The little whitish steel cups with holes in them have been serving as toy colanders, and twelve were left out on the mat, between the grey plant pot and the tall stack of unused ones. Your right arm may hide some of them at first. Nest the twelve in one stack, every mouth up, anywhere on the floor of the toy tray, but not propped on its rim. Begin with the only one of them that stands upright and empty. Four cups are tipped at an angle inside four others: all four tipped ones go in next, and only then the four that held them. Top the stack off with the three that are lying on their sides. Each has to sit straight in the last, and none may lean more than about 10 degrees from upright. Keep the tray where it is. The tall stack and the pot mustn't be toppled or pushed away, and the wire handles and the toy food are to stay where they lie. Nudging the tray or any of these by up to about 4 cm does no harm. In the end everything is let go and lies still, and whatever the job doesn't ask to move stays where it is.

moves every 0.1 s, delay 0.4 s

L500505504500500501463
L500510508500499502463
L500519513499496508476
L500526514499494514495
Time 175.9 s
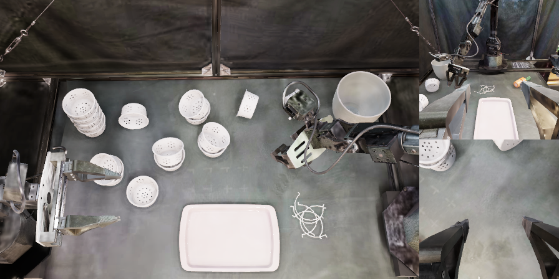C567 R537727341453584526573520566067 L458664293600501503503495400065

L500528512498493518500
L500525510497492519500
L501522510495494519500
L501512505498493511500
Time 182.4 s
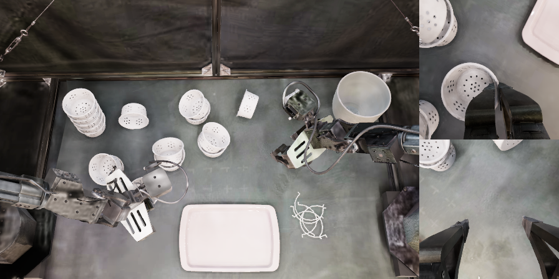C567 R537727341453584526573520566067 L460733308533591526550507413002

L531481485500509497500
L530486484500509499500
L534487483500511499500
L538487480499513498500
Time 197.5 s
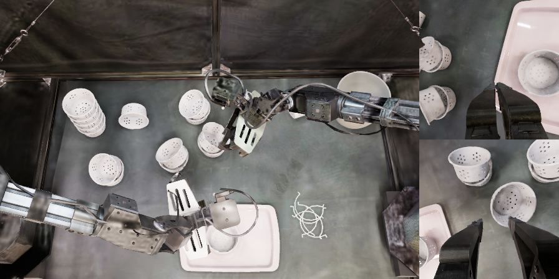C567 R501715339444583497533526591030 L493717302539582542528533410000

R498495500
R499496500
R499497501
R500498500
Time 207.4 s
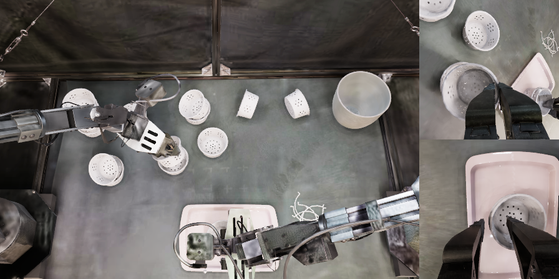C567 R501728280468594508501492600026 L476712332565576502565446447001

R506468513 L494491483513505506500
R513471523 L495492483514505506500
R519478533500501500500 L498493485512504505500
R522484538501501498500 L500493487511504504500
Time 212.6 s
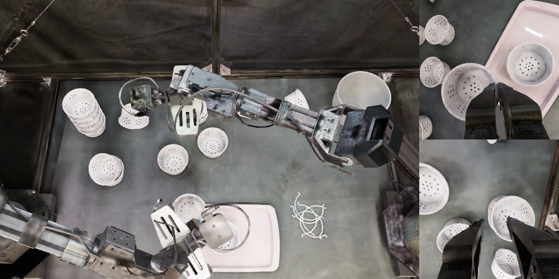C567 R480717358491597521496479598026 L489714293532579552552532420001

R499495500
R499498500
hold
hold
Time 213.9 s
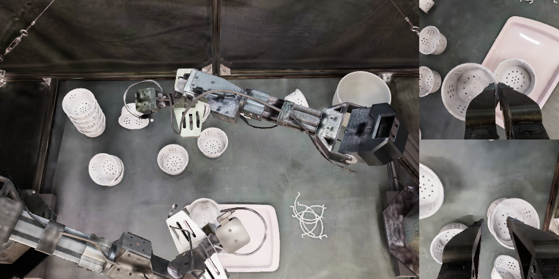C567 R480723360488597522496478597026 L498713290535578552554529421001

R503504499499501498495 L504510490
R503504499499501498474 L501508492
R502504500500501499476 L500506494
R501504500500501499489 L500503496
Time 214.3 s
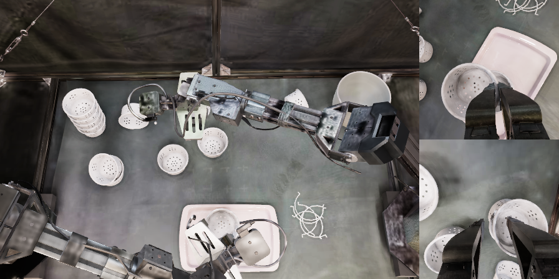C567 R481727360488597522496478597026 L506715285536578551554528420001

R501504500 L501501497
R501503500
R501503499
R498497501 L500499498
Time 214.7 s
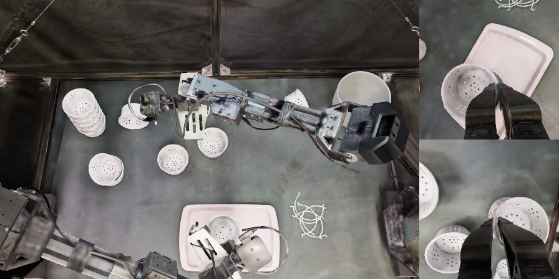C567 R482727360489597521497478598003 L507718283536578551554528420001

R495491502 L500499498
R495489501 L500501496
R497490500 L500504496
R498489498 L500506496499501500500
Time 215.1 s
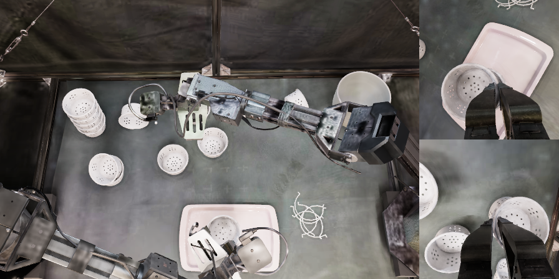C567 R482727360490597521497478598003 L507719283536578551554528420001

R497485498 L500507496498501500500
R500484495 L499507497494500501500
R503486494500499501498 L497508499490500501500
R507486489500498502498 L497506504486500501500
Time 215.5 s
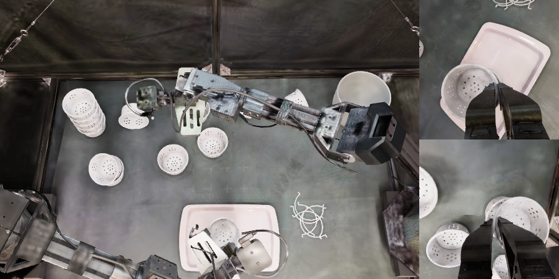C567 R481723361490597522498478598003 L507719282536578551553527420001

R510482485501497503498 L498503509484499501500
R514481480502496505498 L499498511483498500500
R517482476502496506498 L498498508484498500500
R518484473502495507498 L498497505489499499528
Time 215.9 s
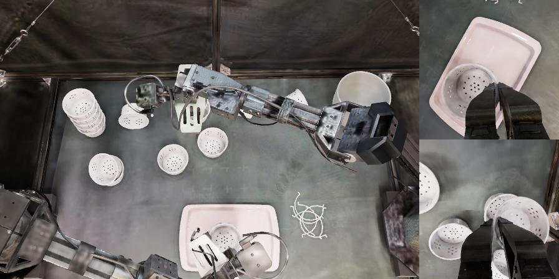C567 R482720360491597521498478598003 L507722279537582544552521417001

R518486472502495508498 L498496504494499499528
R517489472502495507498 L498495503498500499519
R516490472502495507498 L498494502
R515492472502496507498 L500486502
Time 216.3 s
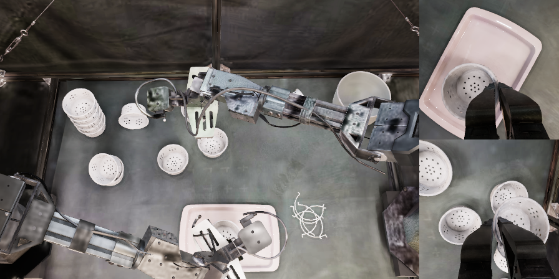C567 R488715355485596522496477597003 L507724281535589529553507415005

R514494472502496506498 L502477502
R513495472502495506498 L500472500
R512496473502495505498 L497469499
R511496474502496505498 L484471500
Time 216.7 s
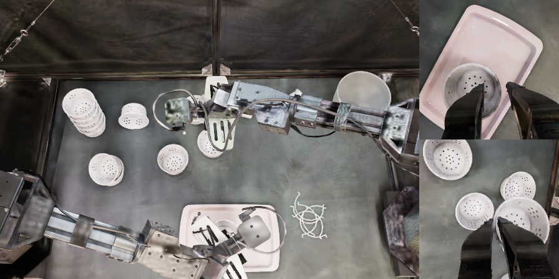C567 R494711348475594524493474596003 L507724282535590527553504415028

R510497474502496505498 L473474499
R508499476501496504498 L462481500500500500500
R507501479501497503498 L458487501
R506502482501498502498 L456491503501500501500
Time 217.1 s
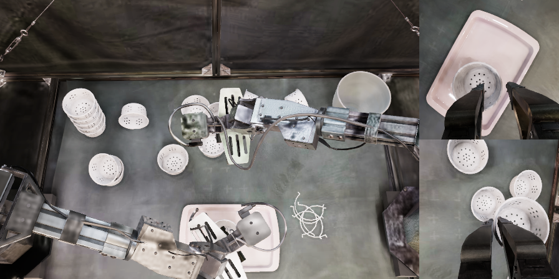C567 R498708340467591525492471595003 L506717282535590527553505415028

R504503486 L469494503
R504503487500497501498 L469497505501500502500
R504503486500497502498 L465498508
R504503484501497502498 L459496510502499502500
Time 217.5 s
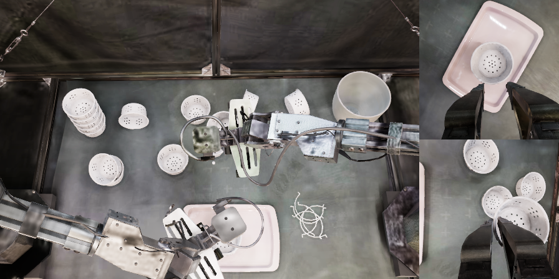C567 R501706333461588526491468594003 L494710282536589527553504415028

R503504486 L470498507
R503504486501498501498 L469500509
R503504485500498501498 L465501512
R503504484500498502498 L460500515501499502500
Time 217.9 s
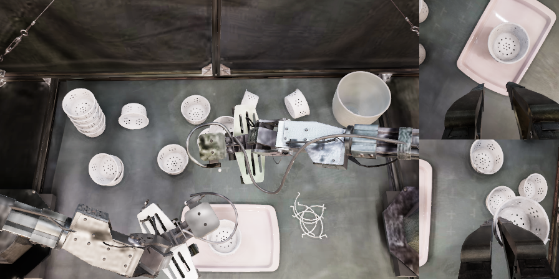C567 R502705330458587526490467594003 L483708284535589528553505416028

R503504483501497502498 L460500518502499502500
R502505482501497502498 L460502520502499503500
R502505484501497501498 L465503519502499503500
R502505483501497501498 L466504522502499503500
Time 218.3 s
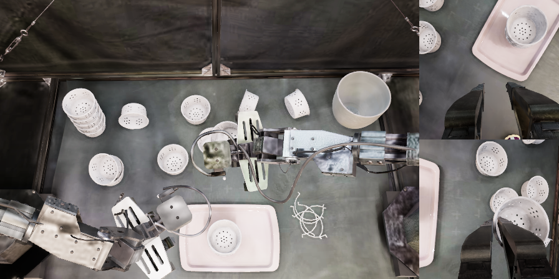C567 R503704327455585526490466593003 L472706287535589529554507416028

R502506483501497501498 L464504524502499504500
R502506485 L471505520501499504500
R501506485500497501498 L471506521501499504500
R501506484501497502498 L468507524502499504500
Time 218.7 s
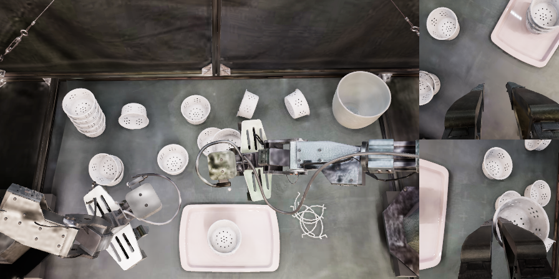C567 R503704322452583527489464593003 L460705292534589531554508416028

R501507486 L475507519501499503500
R500507485 L477507519501499503500
R500507484500498500498 L475508521501499504500
R500508483501497501498 L473508525501498504500
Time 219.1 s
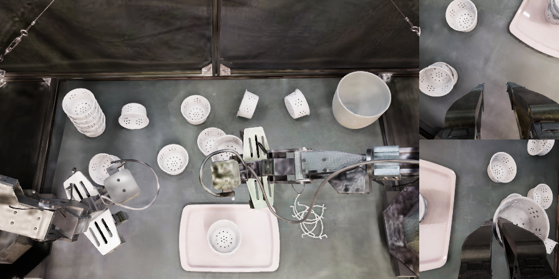C567 R503703318449582527489463592003 L450704299533589532554510416028

R500508482501497501498 L473508526501498504500
R499508483501497501498 L475509525501499504500
R499509483 L478509524500499504500
R499511484 L481510523500499504500
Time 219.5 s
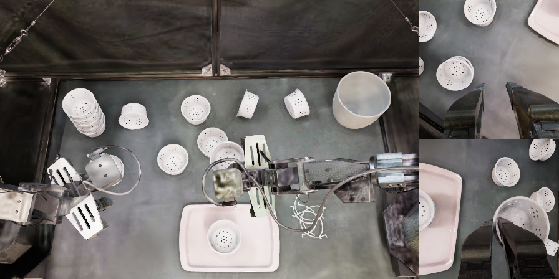C567 R503703314446580527489462592003 L442704306533588533554511417028

R499512485501498499498 L482511522499498503500
R499514486 L485511520499498503500
R500517487 L486512520499498503500
R501520488500498497498 L489513518499499503500
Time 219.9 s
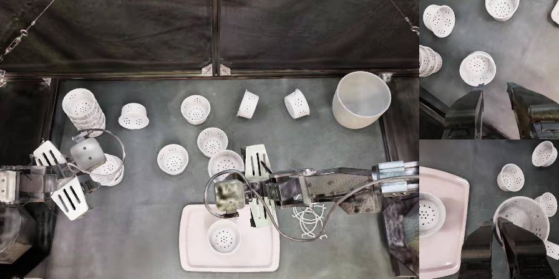C567 R502703310443578526489461591003 L434704315532588535554514417028

R502520490500498497498 L491514515498499502500
R502518493500498497498 L494513510498499502500
R502517494500498497498 L496514507498499502500
R503517494500499497498 L497515505498499503500
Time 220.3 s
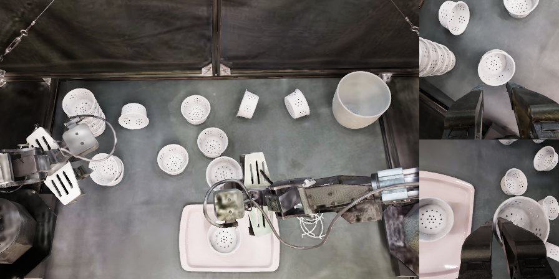C567 R501703306441577527489460591003 L429705323531588537554516417028

R503517494500499497498 L498516504497500503500
R503516494500499497498 L498514503497499503500
R503517494500499497498 L498515503497499503500
R504517494500499497498 L499516502498499503500
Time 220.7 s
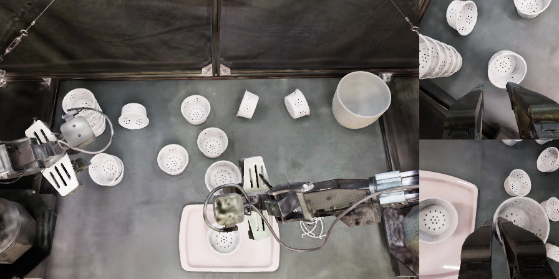C567 R500705305441576526489460591003 L427707327531587537555516418028

R504518493501498497498 L499517502498500503500
R503516494501498497498 L499514500498500503500
R503515495500499496498 L498511500498499503500
R504515496500499496498 L498509499498499503500
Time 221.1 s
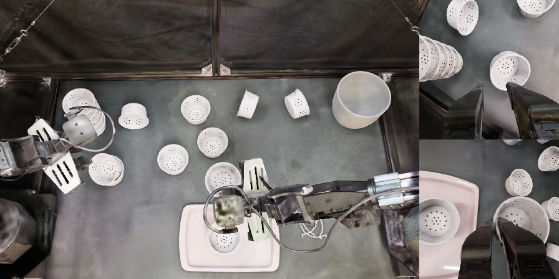C567 R500706305441576526489460591003 L428709329531588537555516418028

R503514497500499496498 L498509499497499502500
R503513497500499497498 L498509499497499502500
R503512497500499497498 L498509498497499503500
R503510497 L498507499
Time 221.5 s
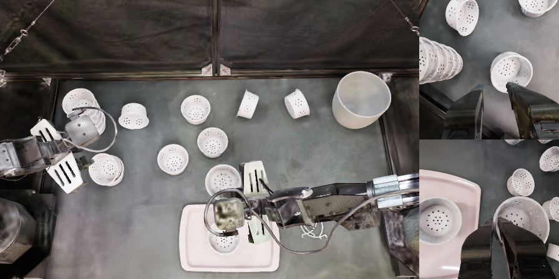C567 R500707304441576526489460591003 L428710329530588537554516418028

R502506497 L498504499
R501504499 L499502500
hold
hold
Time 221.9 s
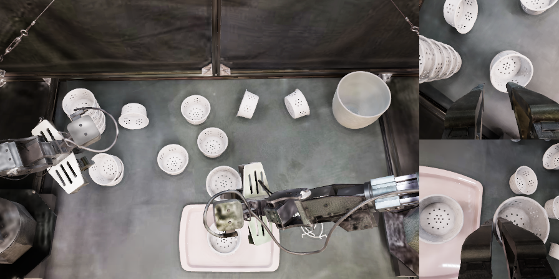C567 R501709303442577526488460591003 L428712329529589536555515418028

hold
hold
R500499493 L501508504
R500499486 L503516507501501500500
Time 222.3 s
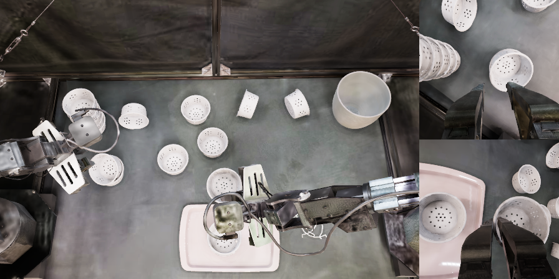C567 R501710303443578526487460591003 L427713329528589535555515418028

R501499477 L505522511
R500498472500499501498 L506524511
R499498470 L506522509
R499498470 L505518507
R499499470500500501498 L503510504
R497497470 L502504502
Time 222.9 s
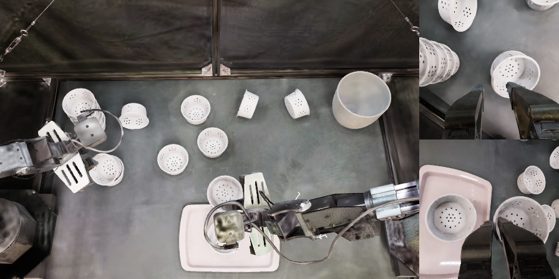C567 R501710298443578525487461591003 L428718331528589535554516418028

R496499476 L501501501500499499495
R495501482 L501500500500500499495
R495503489 L501499500501500499475
R495505493 L500499500500500499477
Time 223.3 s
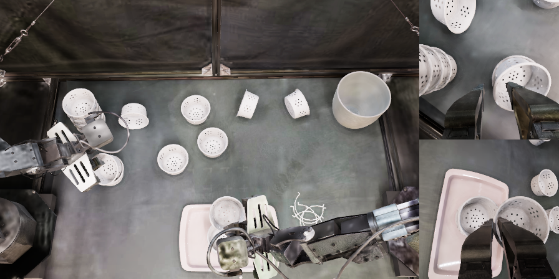C567 R502711287442578525486461591003 L429724333528589536554516417028

R495504495 L501499500500500499490
R496503496
R496500498
R497499499
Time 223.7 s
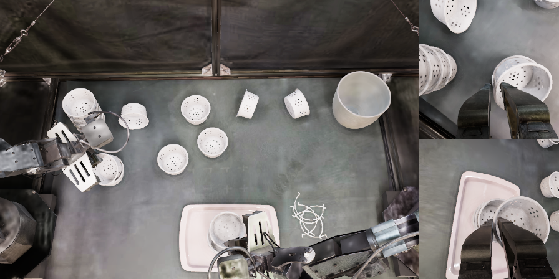C567 R502713281442578525486461591003 L429725334528589536555516418006

R497498500 L502493501
R498498500 L503487503
R498498500 L503484502
R498498500 L504483502
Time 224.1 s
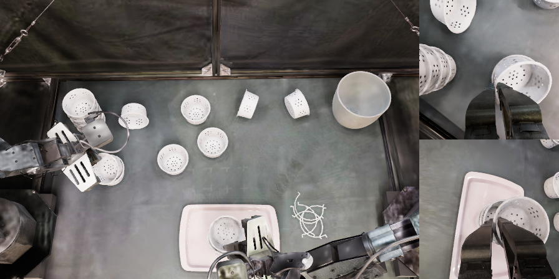C567 R502715279442577525486460591003 L429725334528589535555515418001

R498501499 L503480500
R498504497 L503476499
R498505496 L504474495
R498504494498500501498 L506473491501501500500
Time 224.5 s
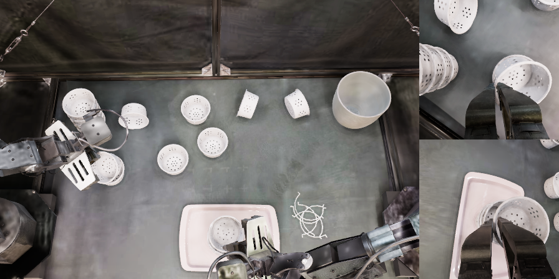C567 R502715279442577525487460591003 L429722333528589535555515418001

R499503496494500501498 L510474484500502501500
R499502498490500501498 L513475481499502502500
R500502503486500500498 L517477479498502503500
R501501508484501500498 L520478479498501503500
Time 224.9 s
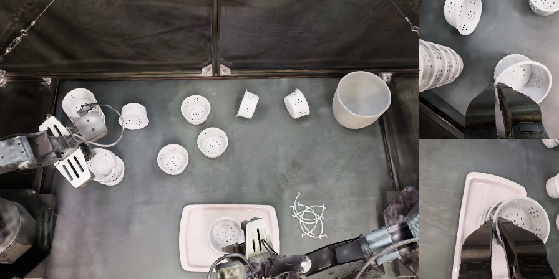C567 R502717278442577525487461591003 L429715332527589536556515418001

R501499509483502500498 L523481479498501503500
R501499507483502501498 L524484480498502504500
R502499505488502501526 L525486481499502504500
R501497503494503501526 L526487482499501504500
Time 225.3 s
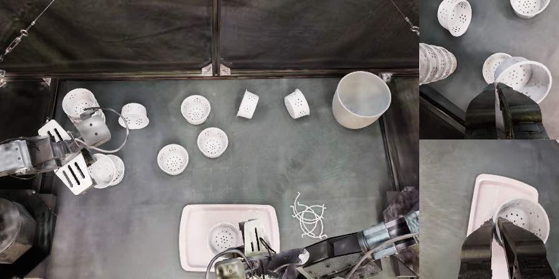C567 R501719277442580515485472595003 L432708326525591533555515418001

R501497502498502501519 L526488484499501503500
R501496502499501501505 L525489485498501503500
R500488501 L525490486498501503500
R498481501 L524491486498501503500
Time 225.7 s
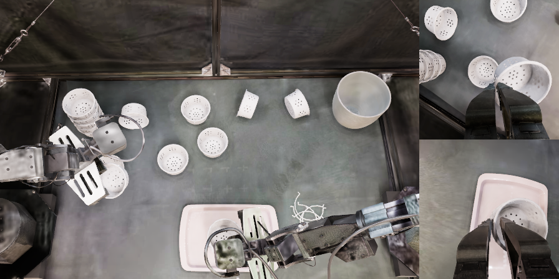C567 R501720278442582503486487598016 L440703319522593531554515417001

R502473503 L524491486
R504468505 L524491486499501502500
R511471516499504501500 L523492487499501502500
R517477528498507501500 L523493487498501502500
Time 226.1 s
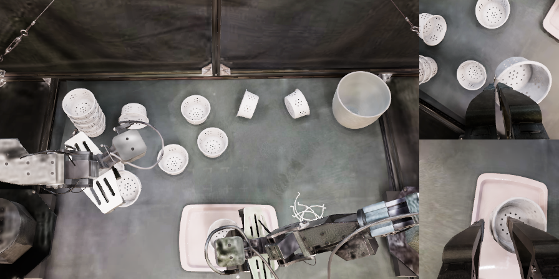C567 R502719278443582502487488598026 L447701314518594528552515416001

R514487525498506500500 L516494491
R515495529497508499500 L513494493
R517498532497511498500 L513494493500500501500
R520498539496514497500 L515494492
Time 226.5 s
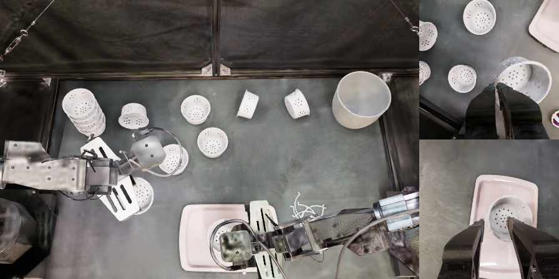C567 R504710280443582503488488599026 L454699310515595526551515416001

R518499543496515497500 L515494491499501501500
R515501543496515497500 L515495492
R512502539497513497500 L514495493499501501500
R510504540497513497500 L515494492
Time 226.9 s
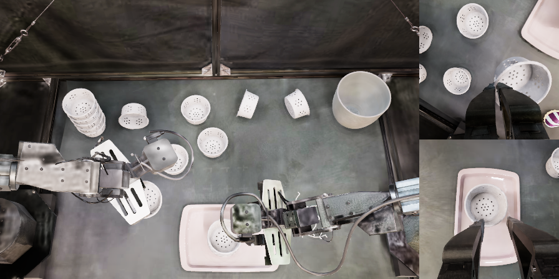C567 R509708290444583506498492600026 L458699308513596525551515415001

R507504541496514497500 L515494491499501501500
R504502535497511498500 L513495492
R500503536497511498500 L514495492499501501500
R497504539497512498500 L515495491
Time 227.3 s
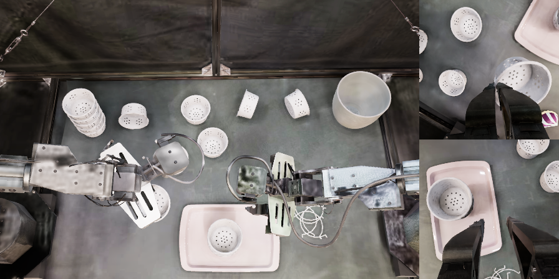C567 R514708304448585511515496599026 L462698306511597524551515415001

R496502531497510499500 L512494493
R495503532497510498500 L513494492499501500500
R492503533497511498500 L514495492
R490505537497512498500 L515495491499500500500
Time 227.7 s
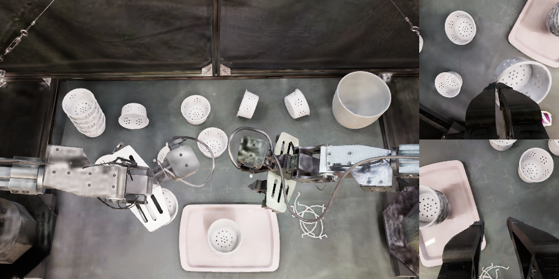C567 R516709316453587515528499596026 L466698304509597522550515415001

R489504539497513499500 L516495491
R488504535497512499500 L516495491499501500500
R487504532497511499500 L515496491
R487505530498510498500 L514497491
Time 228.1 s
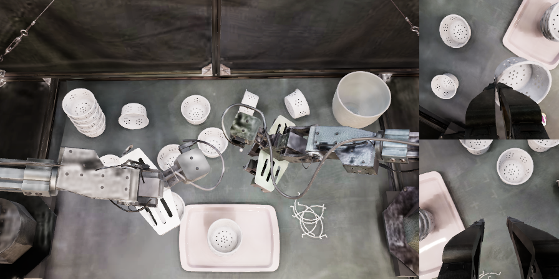C567 R514710326457589517540501592026 L470698302508597521550515415001

R487505529498510499500 L514496490500501500500
R487505526498508499500 L513497490
R487505525499507499500 L511499490
R487506522499505500500 L509500491
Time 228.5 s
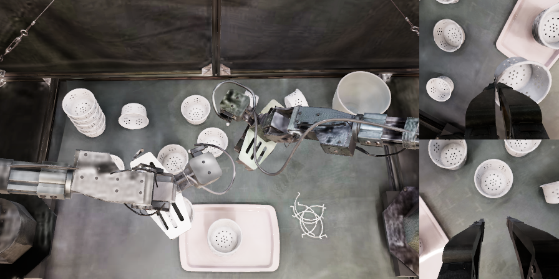C567 R510712337462590520552503585026 L474698300506598520550514414001

R488506519500504500500 L508500492
R491504515 L507498493
R493504511 L505497494
R495504509 L504497495
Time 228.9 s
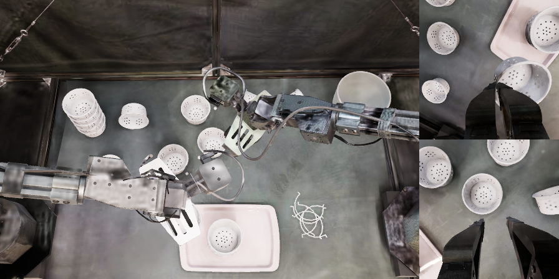C567 R506715345466592521560504580026 L477700298505598520549515414001

R496504509 L503498495
R496502508 L503498496
R496502507 L502499495
R496503506 L501500495
